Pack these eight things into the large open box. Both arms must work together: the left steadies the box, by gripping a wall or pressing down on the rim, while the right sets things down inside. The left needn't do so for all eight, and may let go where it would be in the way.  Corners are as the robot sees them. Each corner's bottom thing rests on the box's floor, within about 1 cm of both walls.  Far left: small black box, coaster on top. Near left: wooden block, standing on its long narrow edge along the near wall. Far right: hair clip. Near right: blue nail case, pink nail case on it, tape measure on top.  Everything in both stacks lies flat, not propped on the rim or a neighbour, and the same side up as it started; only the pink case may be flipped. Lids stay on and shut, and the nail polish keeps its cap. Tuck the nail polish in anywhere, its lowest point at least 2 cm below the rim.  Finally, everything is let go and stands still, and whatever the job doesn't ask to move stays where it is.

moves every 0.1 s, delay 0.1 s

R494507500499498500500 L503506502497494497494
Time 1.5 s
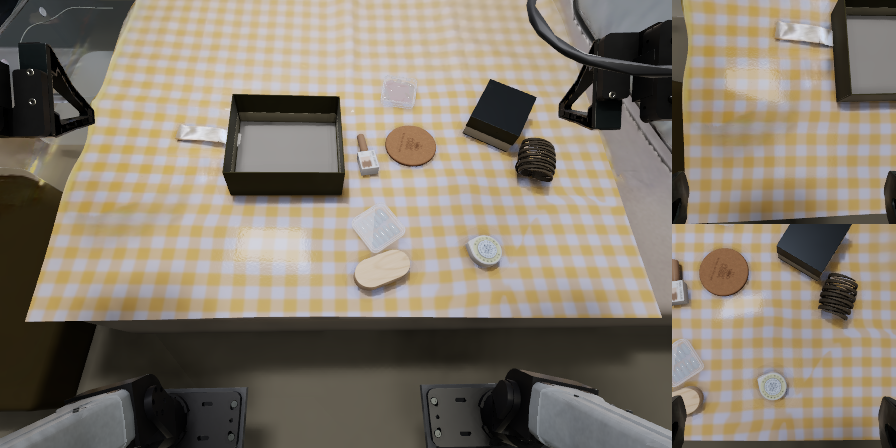C566 R565565304499588548600500502098 L429565300501588547600499501098

R489513500498496499500 L507512505493488494494
R479523500497493499500 L509516506491484492490
R474526500497491498500 L508518506489483491493
R475523500499492498500 L505514503490483492500
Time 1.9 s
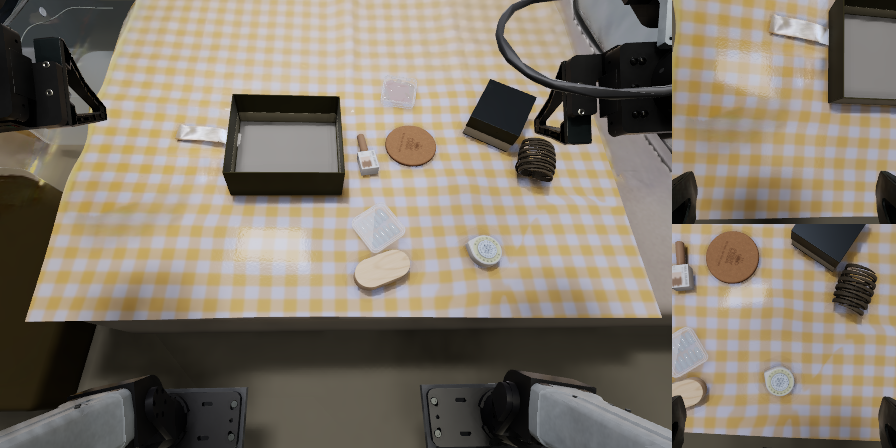C566 R559573304495591541599501510098 L432569303503591542599492511087

R476521501500493497495 L505512500491484493494
R476522502500494497495 L506510499491484494494
R473524502500493498500 L507509498491485494500
R482516502501496498500 L505507498492488495500
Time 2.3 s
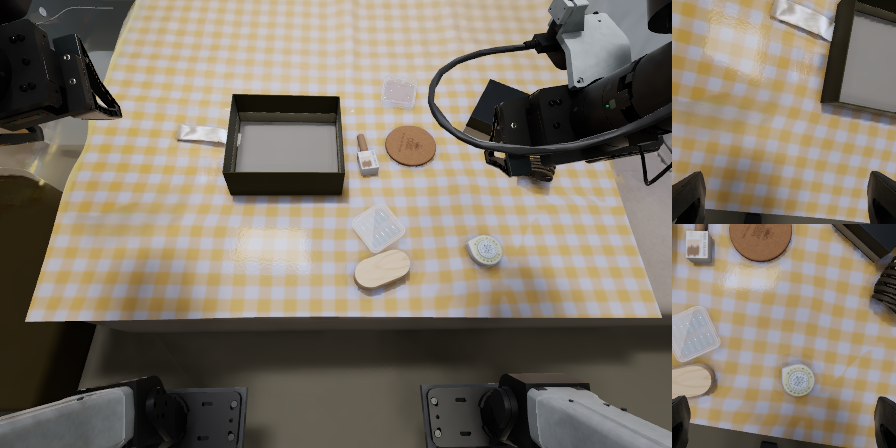C566 R550583304492593536598500522094 L434573305504593535596486526081

R482517502501496498492 L505507498493488495493
R479519503500495498492 L506507498493487495493
R473527501498493498495 L508508498493487494500
R481520502499495499500 L506507497493489495500
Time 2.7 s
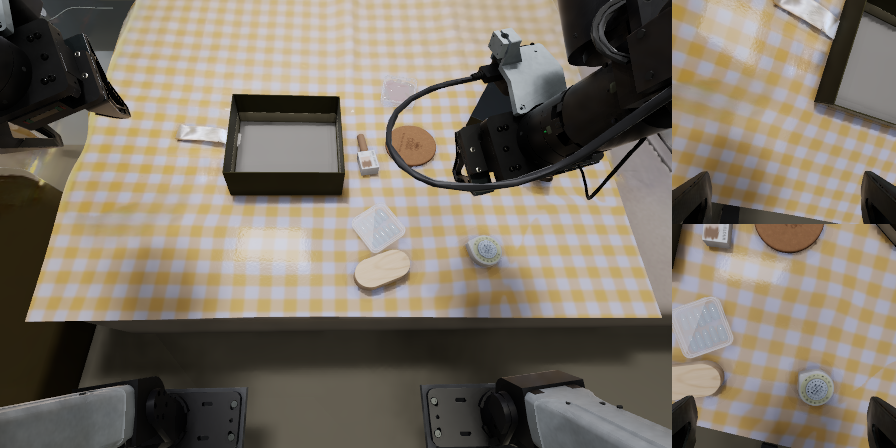C566 R542591303491594533595499531087 L435575306505595531591483537075

R481523504498495498500 L506509498492489495493
R479527505497495498500 L508510498491488494493
R472534503495492498500 L510511499490487493500
R479527502496495498500 L508508497492490494500
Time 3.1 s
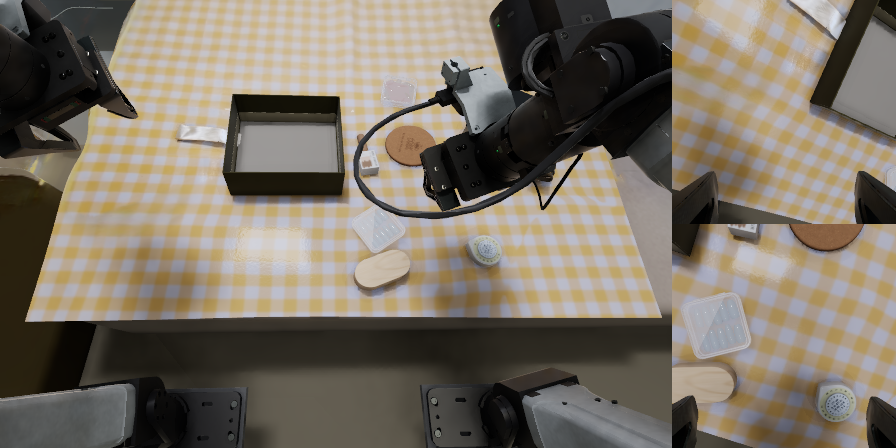C566 R535599303489595528592499539086 L436579308506596527586481548069

R480526503497495498500 L508507497493489494494
R478527503497495498500 L509507497493489493494
R473534502496493498500 L511509499492488491500
R479528501496495498500 L511509498492491492500
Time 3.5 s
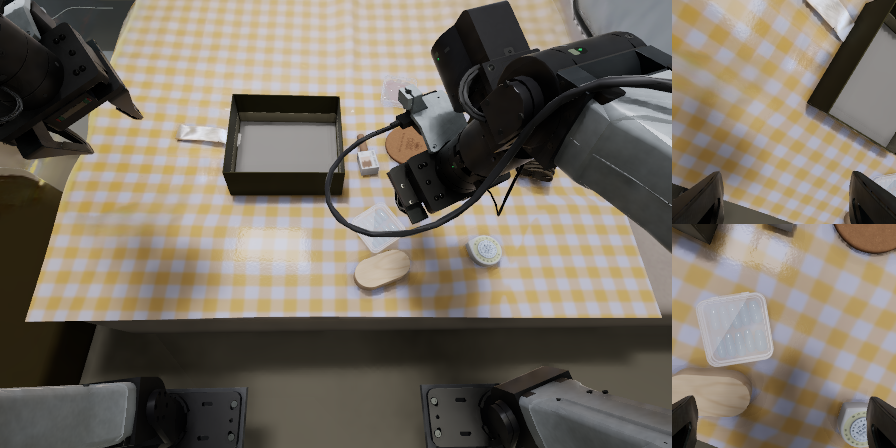C566 R527608304488597523588499547086 L437581309507597524579480558063

R479527502496495498500 L513510499491489491493
R477527503497494498500 L515510499490487490493
R477528501496494498500 L515510499490488490500
R480528499496494498500 L516511499490485488493
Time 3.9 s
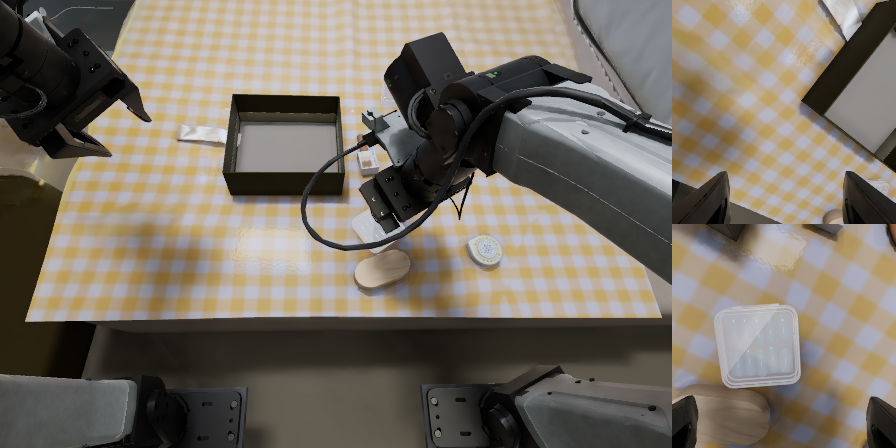C566 R519616304488598518584500554086 L438585311511598518570479568057

R483524499496495498500 L517511499490483487493
R488517499497497499500 L518512500488481485490
R493511498498498499500 L519514501486480484493
R498505498 L520517502484479484492
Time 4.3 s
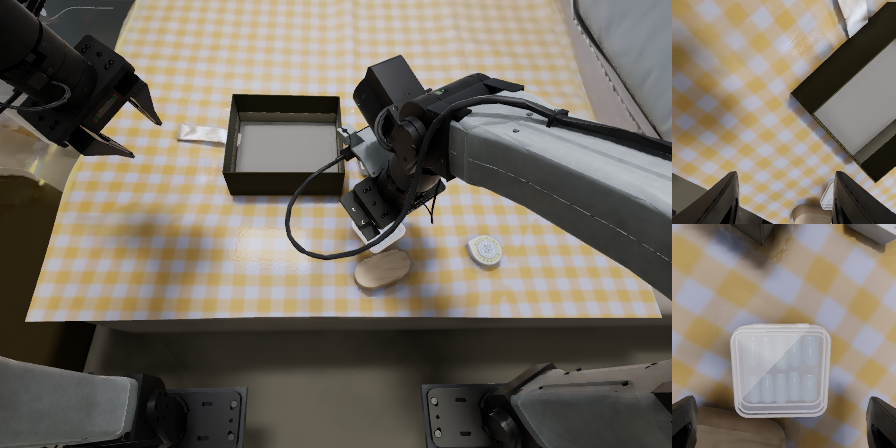C566 R515621305489598516582500557086 L441589312519597513555478580045

R499504497 L521516502483478484500
R500504495 L521513501485481486500
R500505495 L521511501486484488500
R500505495 L521509501487486490500
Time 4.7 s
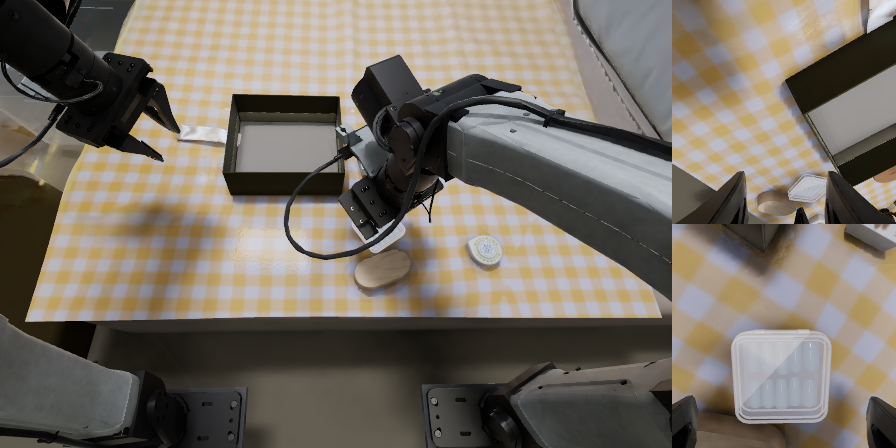C566 R515621305488598516582500558086 L445595314528596505537484592040

R501504496 L521509501488488491500
R501503497 L525512503487485489500
R501502498 L527514504487483488500
L523511503489486489500
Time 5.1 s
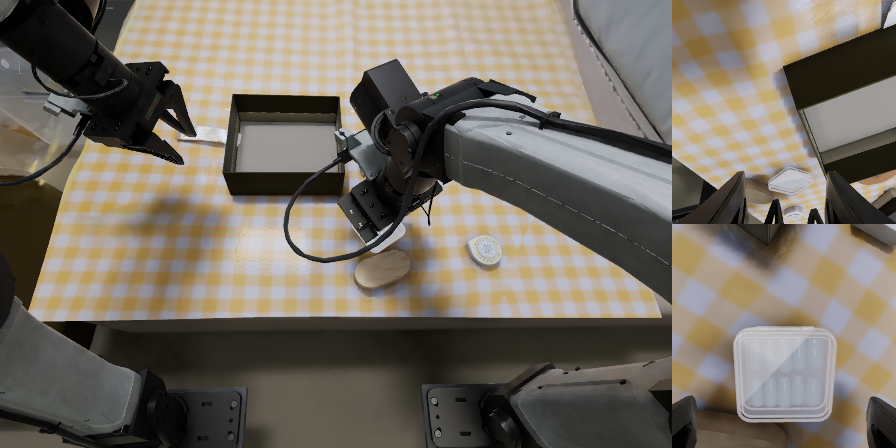C566 R515622304489598515581500558086 L450599316534594501523491597040

L522512502489486490500
L521513500489487490500
L522515499488487490500
L520514498489489491500
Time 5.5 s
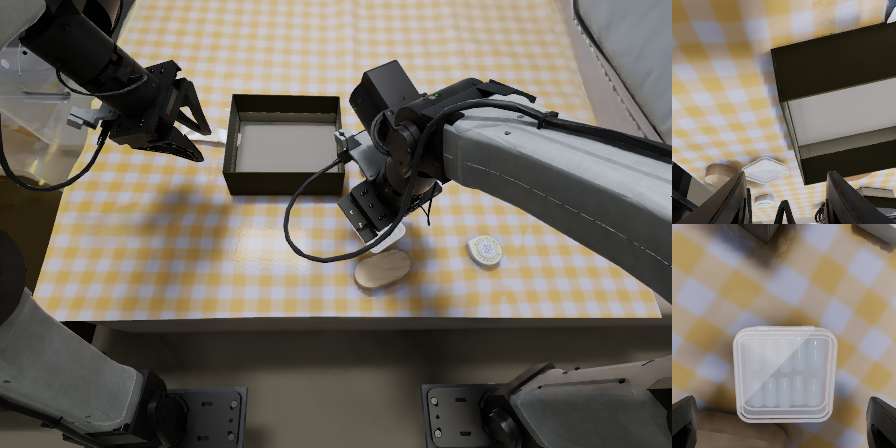C566 R515622304489598515582500558086 L454602319540591501511495599040

L518512498490491492500
L516510497490492492500
L516509496491493492500
L516510495490493492500
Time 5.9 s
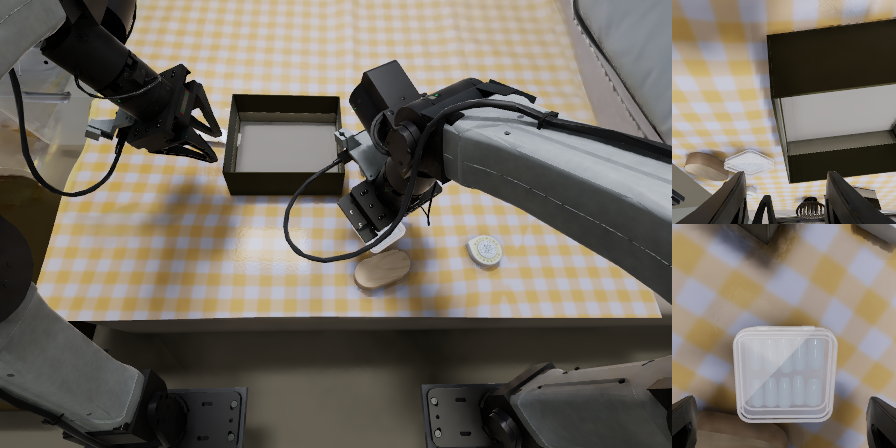C566 R515622304489598515582500558086 L457604320544590501502498600040

L516510495490493492500
L515509495491494493500
L512508494492496494500
L511506493492498495500
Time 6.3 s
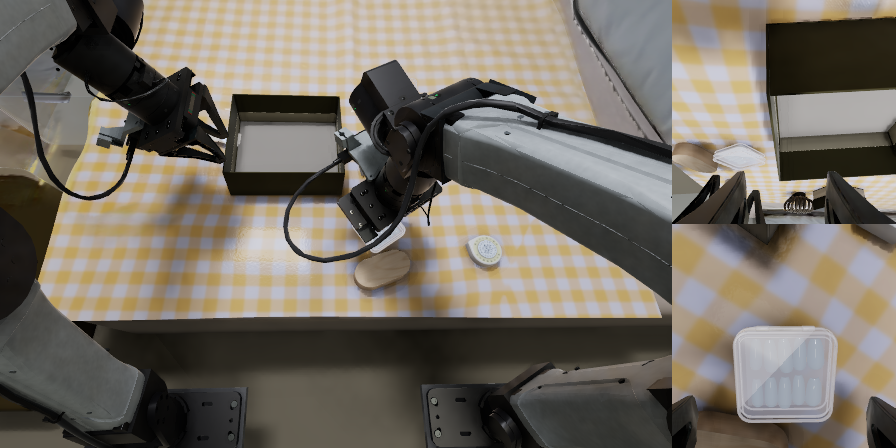C566 R515622304489598515582500558086 L458605321547588501496501600040

L510505492493499496500
L509504492493499496500
L509504492494500496500
L508504492494500496500
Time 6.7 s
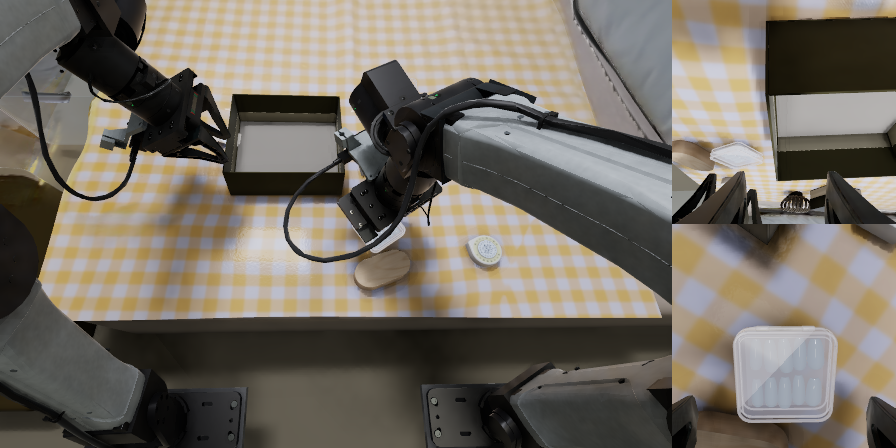C566 R515622304489598515582500558086 L459606321548588501496502600040

L507504492494500497500
L505503492495500498500
L502501493496500499500
L501499494497500499500
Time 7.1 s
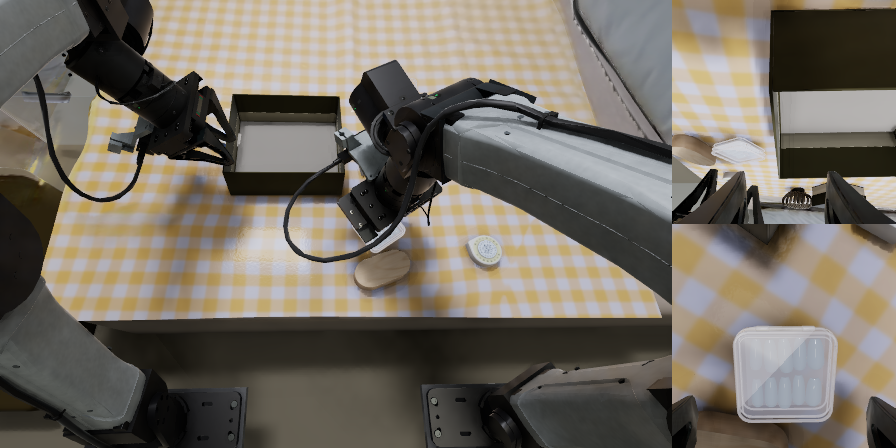C566 R515622304489598515582500558086 L461607320550586498496505600040

L500499495
L500500496
L499500498
hold
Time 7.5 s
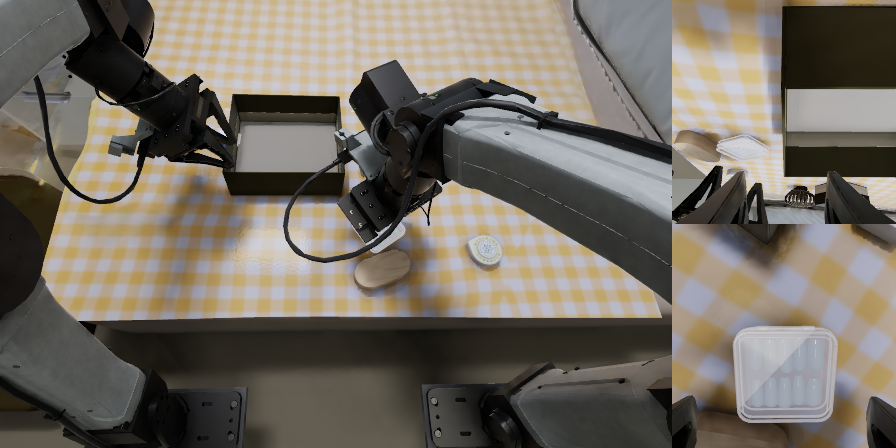C566 R515622304489598515582500558086 L461607319551586496496507600040

hold
hold
hold
R499508502499500501500 L502509500500500500495
R499517504498500501500 L504518500500500499495
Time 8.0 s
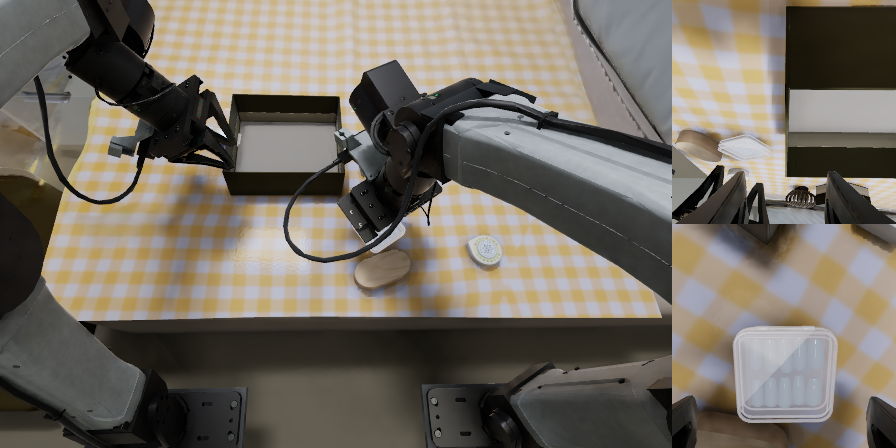C566 R515622304489598515582500558086 L461607319551586495496508600038

R499524505 L506523501501500499490
R498524506499500502500 L507521507504500498492
R496519508501500503500 L507517511507500498500
R495513510502500504500 L506514512507500498500
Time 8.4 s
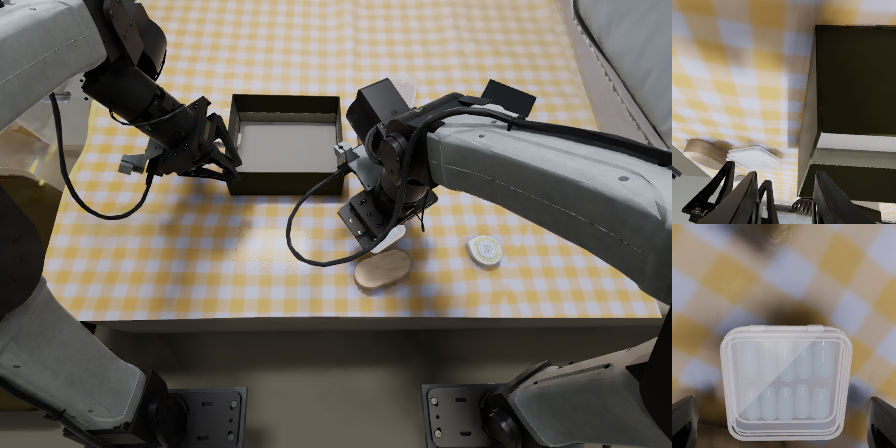C566 R515630303491599510582501558086 L462614316552585492496512599029

R495508509502500504500 L505509512507500499500
R496507507502500504500 L505507513506500499500
R497507506502500504500 L505507512506500499495
R498509505501500503500 L504509510505500499495
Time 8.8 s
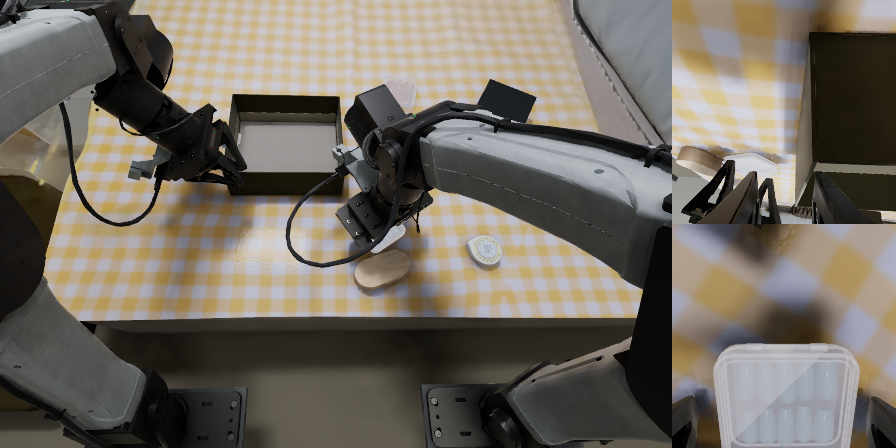C566 R515632304490599511582501558086 L463617316553585493497510599026

R498509506501500503500 L504510509505500499500
R497509506501500503500 L504510509505500499500
R498506505501500503500 L504507510505500500500
R498504505501500503500 L504504510504500500500
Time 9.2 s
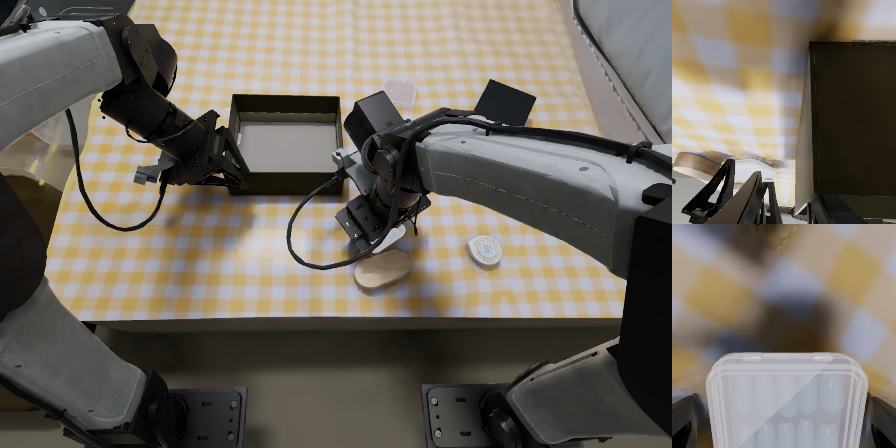C566 R514635304490599511582502558086 L464620316553584493497510599024

R498502505501500503500 L503502510504500500500
R498502504501500503500 L502501509504500500500
R499502504 L502500510505500500500
R499502504 L502500510505500500500
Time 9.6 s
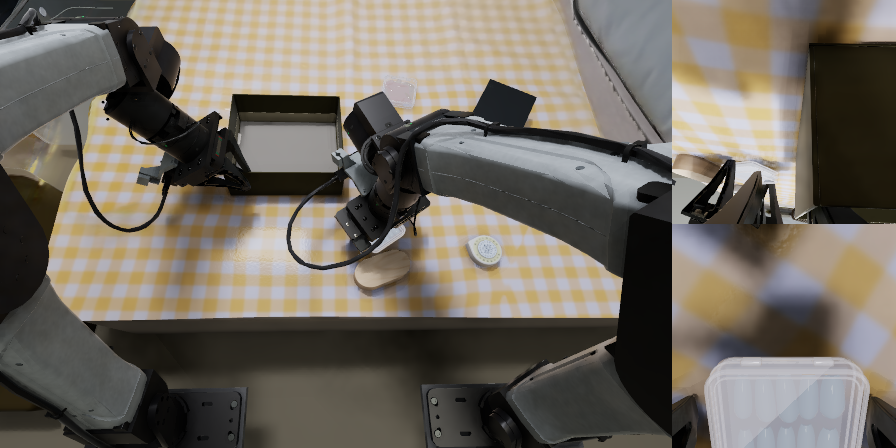C566 R514635305490599511582502558086 L464620316553584494497509600024

R500501504 L501500508504500500500
R500500503 L501500506
L501500503
hold
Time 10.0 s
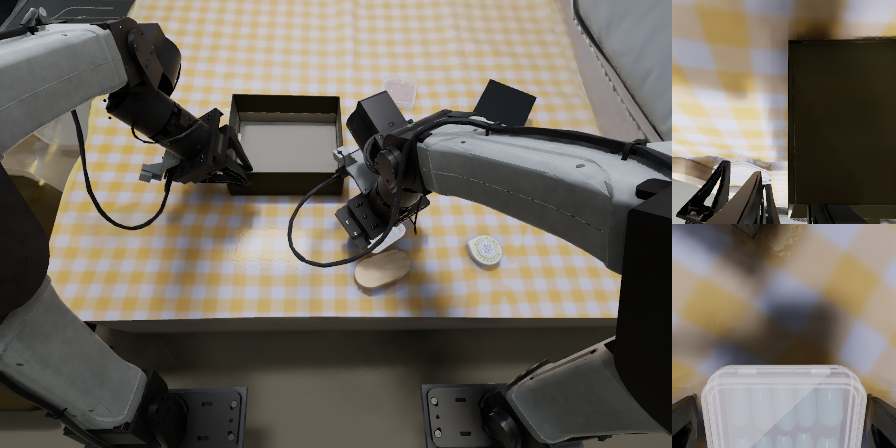C566 R514635306488599512582503557086 L464620318553585496497506600024

hold
hold
hold
R501500500500500500472 L500500500500500500476
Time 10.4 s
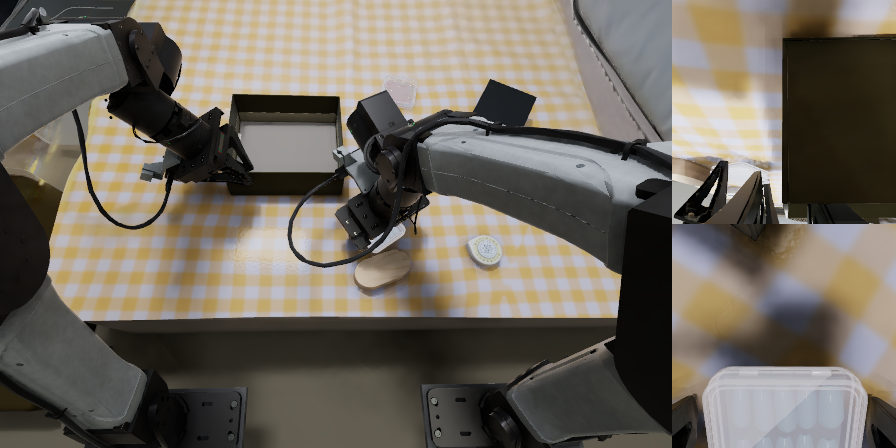C566 R514635306487598512582503557086 L465620319553585497497506600024

R501500500500500500472 L500499500500500500476
R500500500500500500486 L499500500500500500492
R500500500500500500491 L500500499
R500500500500500500490 L500500499
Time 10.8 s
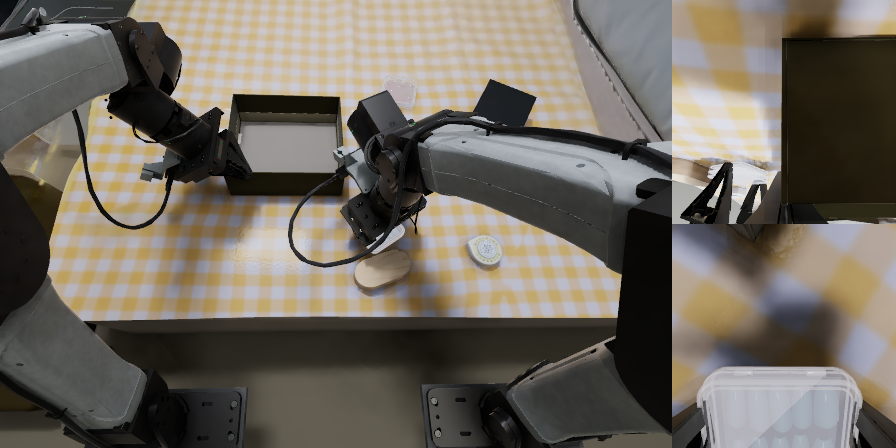C566 R514635306487598512582504558069 L465620319553585497497506600002

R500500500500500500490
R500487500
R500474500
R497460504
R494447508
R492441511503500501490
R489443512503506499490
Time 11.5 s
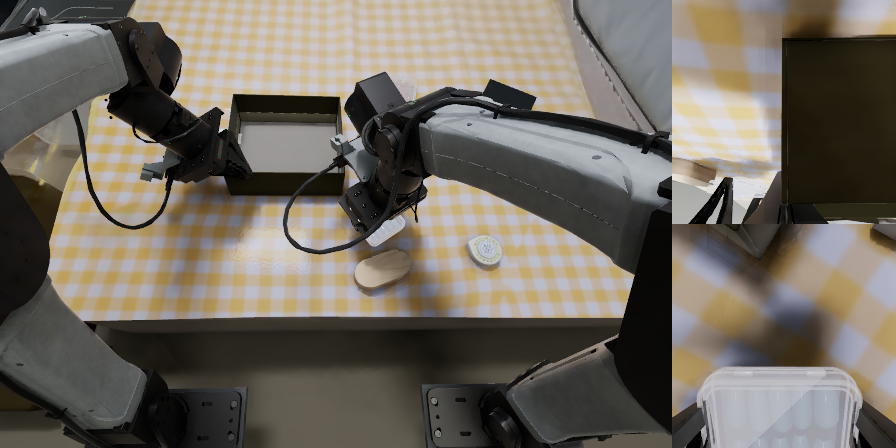C566 R512626309488599512582504558069 L465620319553585497497506600002

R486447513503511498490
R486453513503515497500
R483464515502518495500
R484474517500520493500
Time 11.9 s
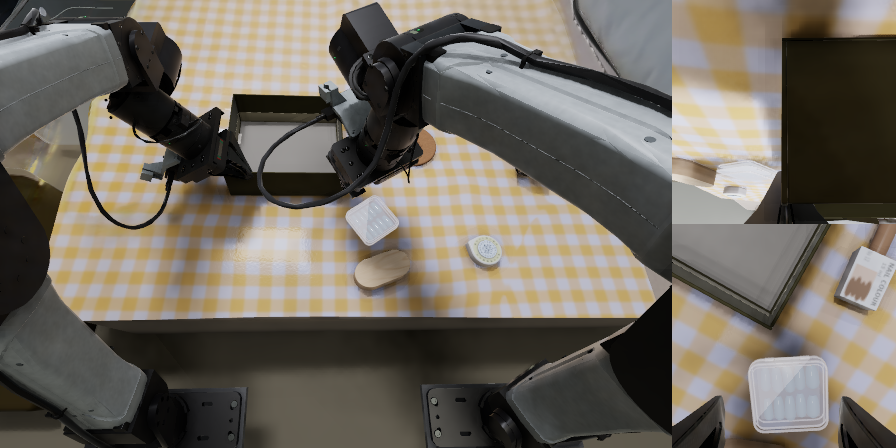C566 R506611316487597518587503550059 L465620319553585497497506600002

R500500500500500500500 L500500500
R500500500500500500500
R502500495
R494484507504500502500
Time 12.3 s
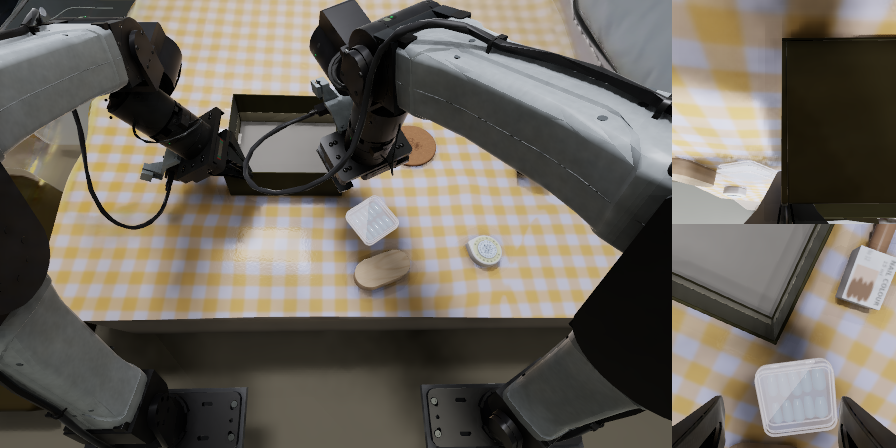C566 R506614316491598515588501547059 L465620319553585497497506600002

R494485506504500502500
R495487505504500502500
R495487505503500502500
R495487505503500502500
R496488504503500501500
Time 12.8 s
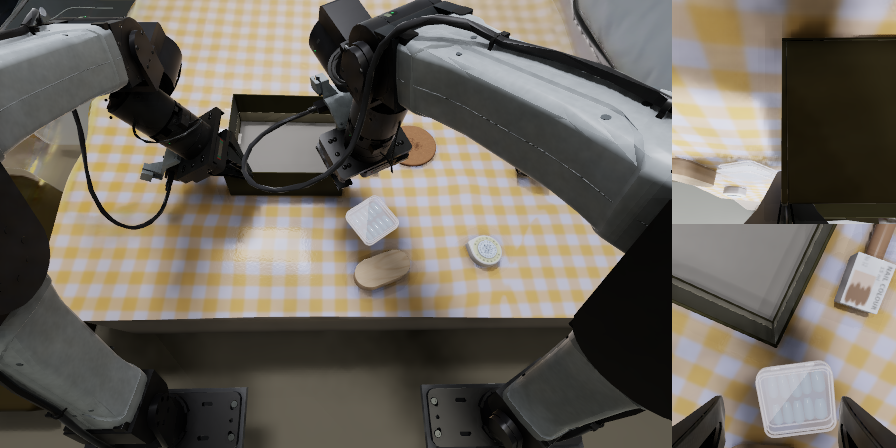C566 R505612317489598517588502547059 L465620319553585497497506600002

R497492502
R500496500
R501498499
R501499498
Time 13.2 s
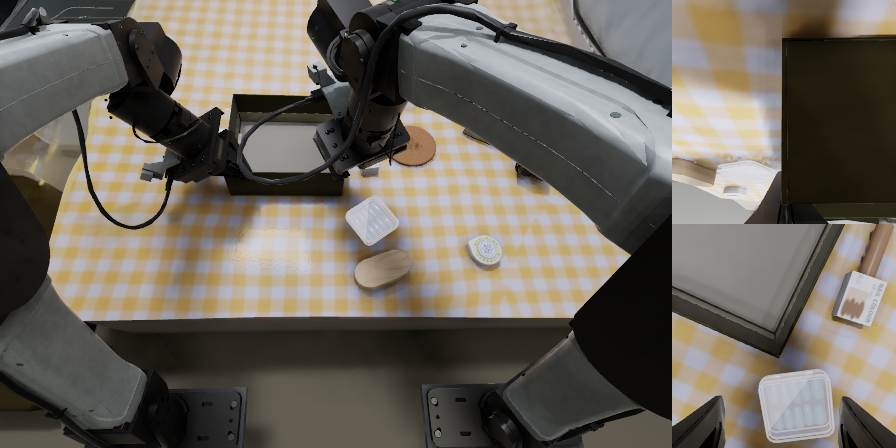C566 R504610318488598519588502547059 L465620319553585497497506600002

R501499498
R506507492499498499508
R511514487498495499508
R515520482497493498518
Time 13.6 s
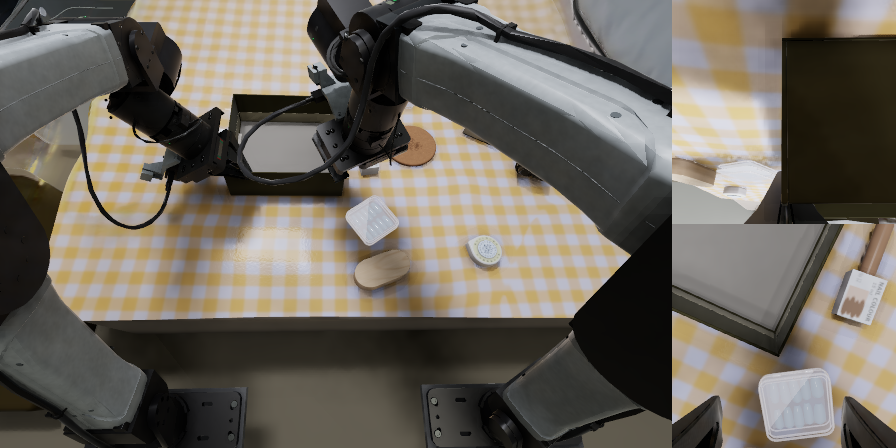C566 R505612316490598517588501547066 L465620319553585497497506600002

R515520482497492499514
R512515488499493500507
R510512492500494501500
R508509494501495502500
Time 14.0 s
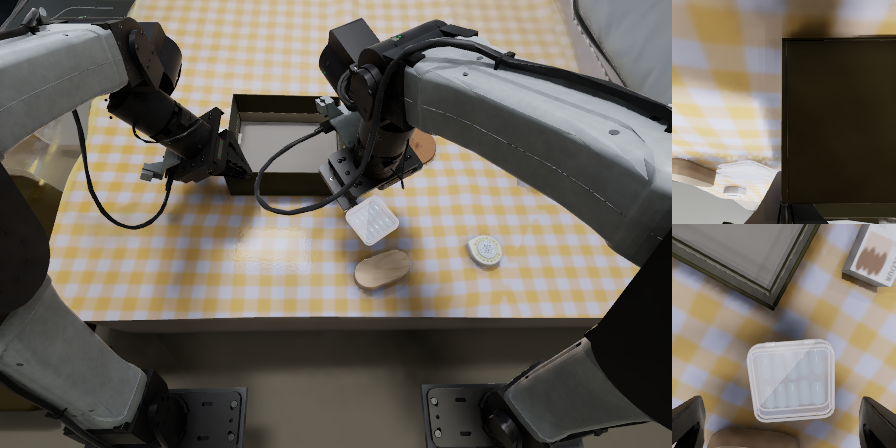C566 R510618311492599511585501553079 L465620319553585497497506600002

R506508495501496502507
R506507496501496502507
R505507496501496502500
R506508495500496502500
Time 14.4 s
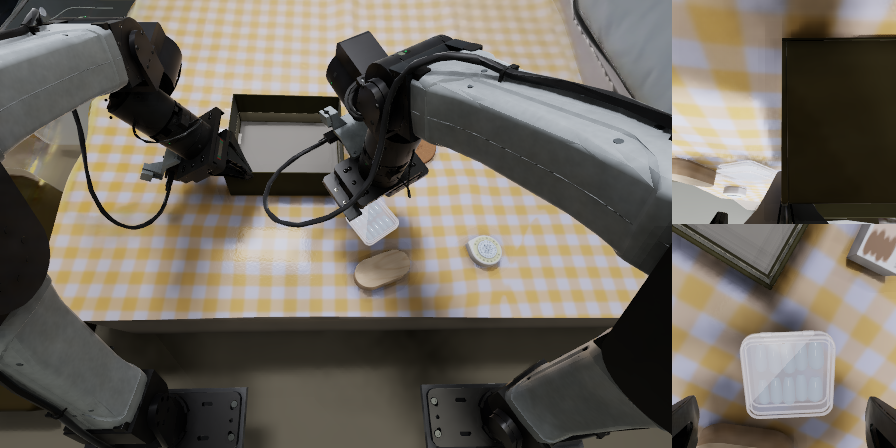C566 R511620309492599510583501556085 L465620319553585497497506600002

R506508494500497502500
R505506496500497502500
R504504497501498502500
R503502499501499502500
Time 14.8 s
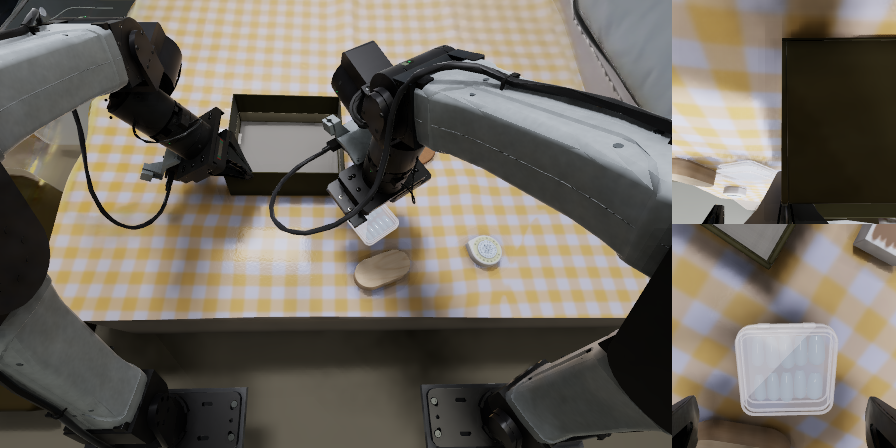C566 R512621308492599509582501558085 L465620319553585497497506600002

R502502498
R502502498
R502502498
R502502499
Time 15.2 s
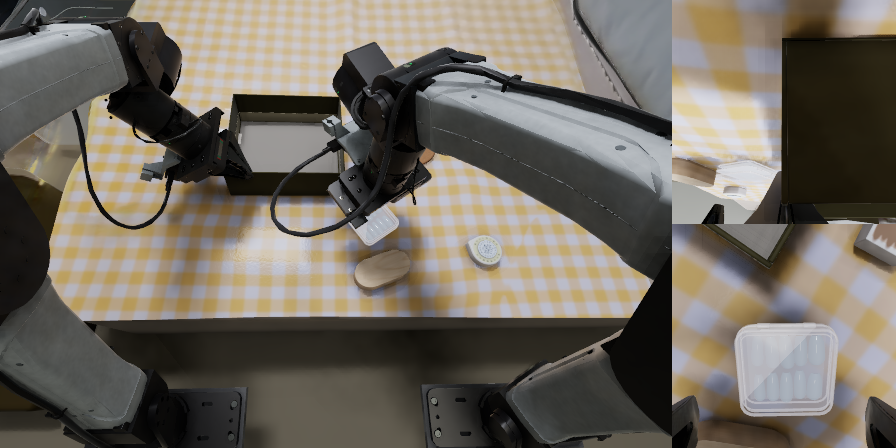C566 R512622307492599509582501558085 L465620319553585497497506600002

hold
hold
hold
hold
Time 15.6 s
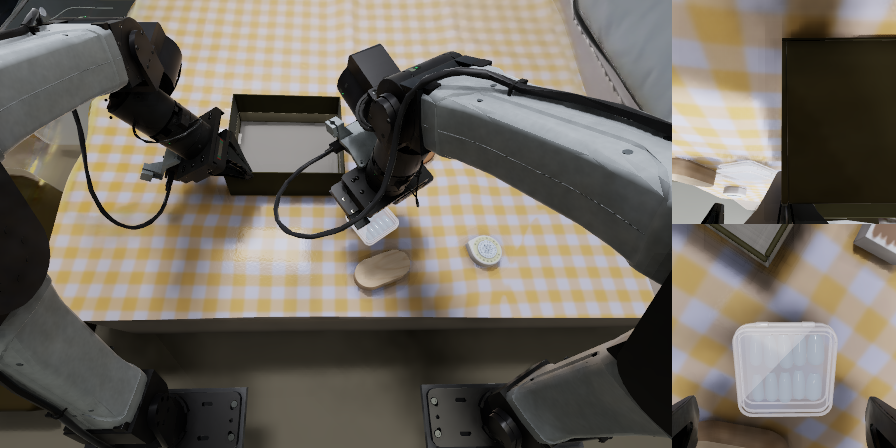C566 R513622308491599510581502558085 L465620319553585497497506600002

hold
hold
R499509502500499501500
R498517504
R498516504
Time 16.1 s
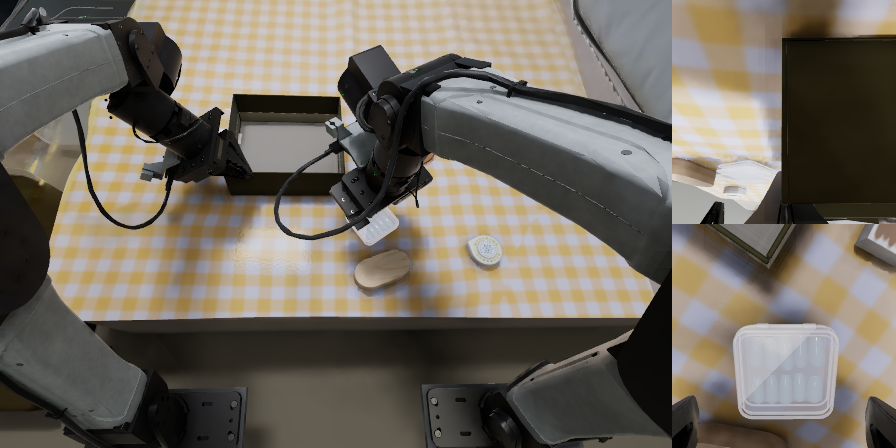C566 R513623307490599510581502558085 L465620319553585497497506600002

R497518505
R497521505498500500500
R498525503
R499526503497500499500
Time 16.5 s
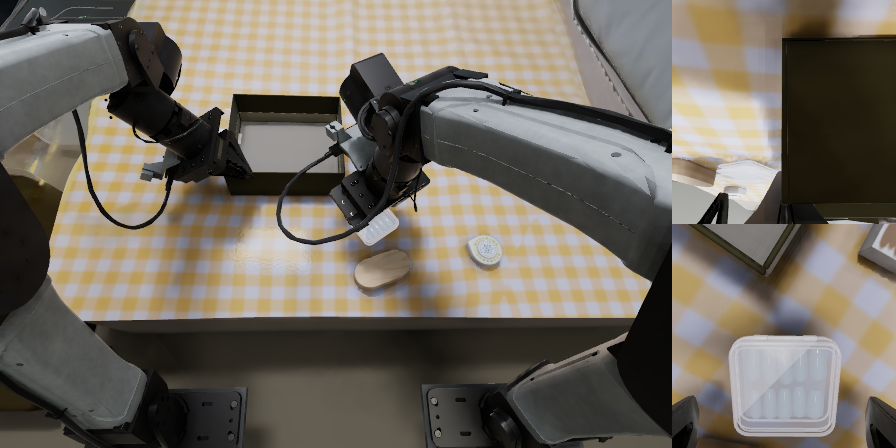C566 R512626309488599512581503559085 L465620319553585497497506600002

R499524501497500499500
R499522501497500499500
R499521502497500499500
R499522501496500498500
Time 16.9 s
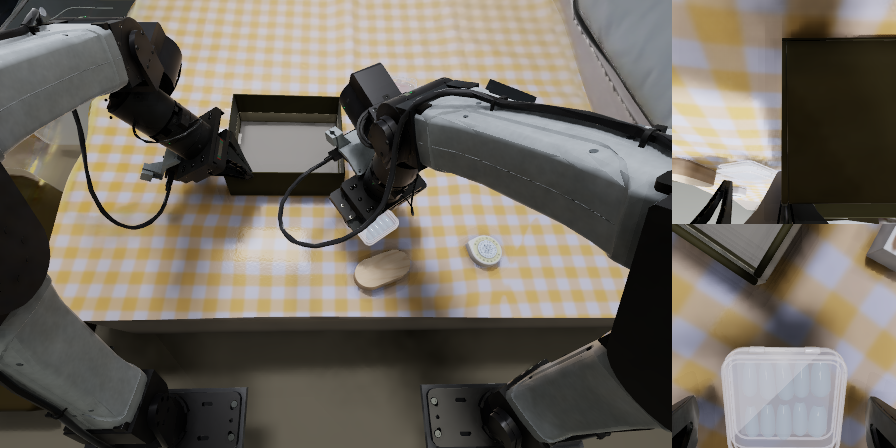C566 R511629309487598512581503559085 L465620319553585497497506600002

R500523500496500498500
R500521499496500498500
R501518498497500498500
R500515499497500498500
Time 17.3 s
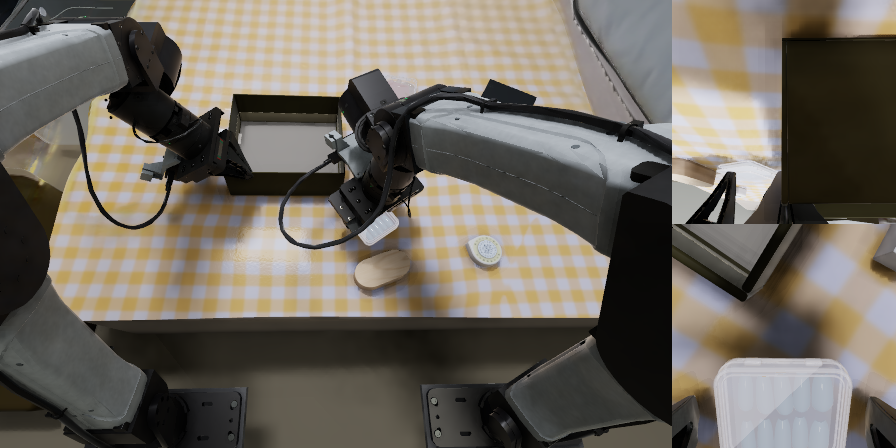C566 R511631310487598512581503559085 L465620319553585497497506600002

R501514498497500498500
R501514498496500498500
R501514498496500498500
R501512498497500498500
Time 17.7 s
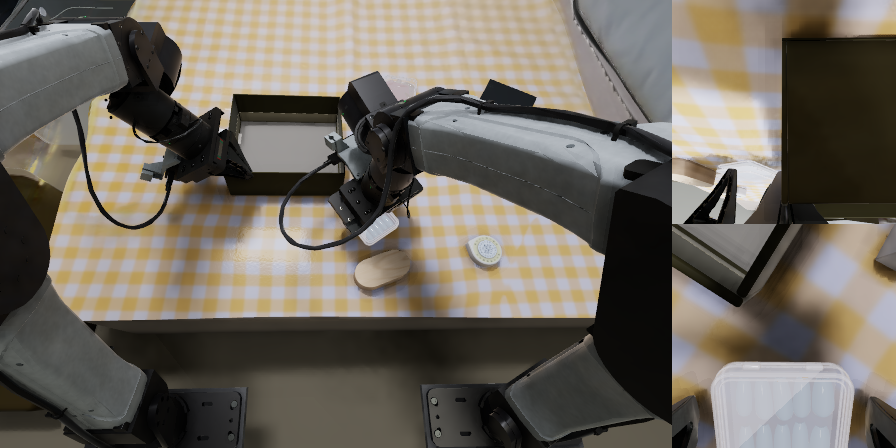C566 R511633309488599511581503559085 L465620319553585497497506600002

R500506499
hold
hold
hold
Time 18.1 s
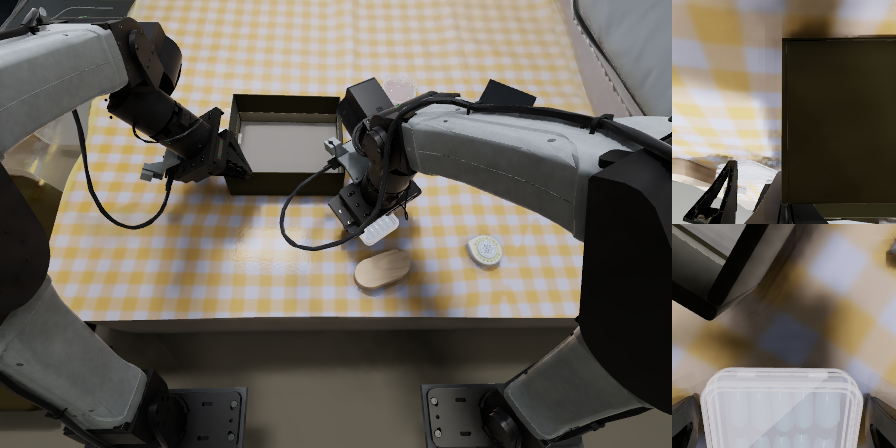C566 R511635309489599509581503559085 L465620319553585497497506600002

R500502500
R500504500
R500503500
R500503499
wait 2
